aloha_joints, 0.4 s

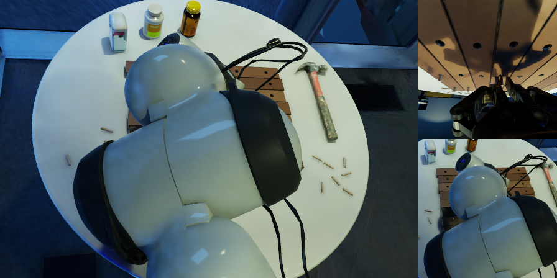R joints 36 51 -37 -106 -25 141 117, 635 -118 43, 4 -71 -71, 100 6 0, 18. Camera 105 192 850, 48 -22 -85, -6 -98 21
[0.626, 0.890, -0.644, -1.844, -0.436, 2.461, 2.038, 0.20]

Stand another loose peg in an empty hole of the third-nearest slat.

[0.626, 0.816, -0.649, -1.862, -0.428, 2.419, 2.004, 0.20]
